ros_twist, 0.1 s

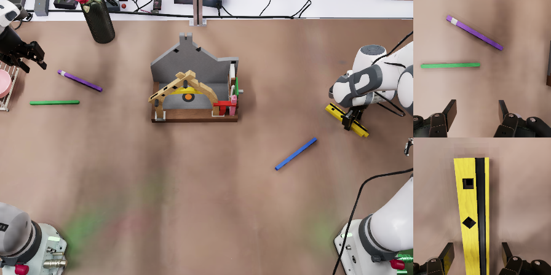R 441 -584 15, -19 -17 -97, 69 -72 -1, 67. L 518 536 261, 0 -25 -97, 2 -97 25, 59. Camera -188 0 1147, 45 -2 -89, -1 -100 1

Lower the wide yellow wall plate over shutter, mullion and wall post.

right_twist: {linear: {x: 0.000, y: 0.000, z: 0.000}, angular: {x: 0.00, y: 0.00, z: 0.00}}
right_gripper: {position: 0.066}
left_twist: {linear: {x: 0.000, y: 0.000, z: 0.000}, angular: {x: 0.00, y: 0.00, z: 0.00}}
left_gripper: {position: 0.060}
